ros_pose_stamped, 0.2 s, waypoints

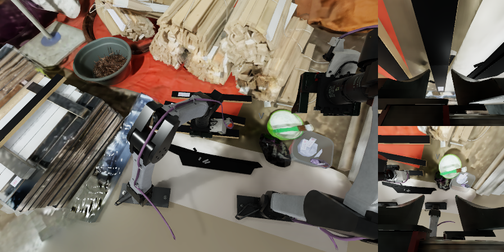R 276 -288 316, 45 -1 -89, -1 -100 0, 87. L 311 61 13, -2 1 -100, -100 3 2, 59. Camera 8 20 749, 40 9 -91, 10 -99 -5
right_pose: {position: {x: 0.2765, y: -0.2884, z: 0.3158}, orientation: {x: 0.973, y: -0.006, z: 0.230, w: 0.002}}
right_gripper: {position: 0.0870}
left_pose: {position: {x: 0.3109, y: 0.0614, z: 0.0132}, orientation: {x: 0.696, y: -0.718, z: -0.012, w: 0.004}}
left_gripper: {position: 0.0594}

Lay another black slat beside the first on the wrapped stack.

right_pose: {position: {x: 0.2766, y: -0.2884, z: 0.3160}, orientation: {x: 0.973, y: -0.006, z: 0.231, w: 0.002}}
left_pose: {position: {x: 0.3128, y: 0.0614, z: 0.0142}, orientation: {x: 0.699, y: -0.715, z: -0.010, w: 0.004}}
left_gripper: {position: 0.0601}
